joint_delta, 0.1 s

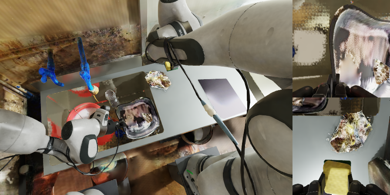R joints 6 2 -2 -130 -10 128 -81, 505 -270 474, -5 -13 -99, 100 0 -6, 40. L joints 33 44 -36 -161 23 202 -26, 329 46 252, 9 -54 -84, 13 -83 55, 9. Camera 114 -23 1135, 36 -11 -93, -29 -96 0

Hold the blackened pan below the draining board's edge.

R500499500499498499501461 L518490491493508492497491
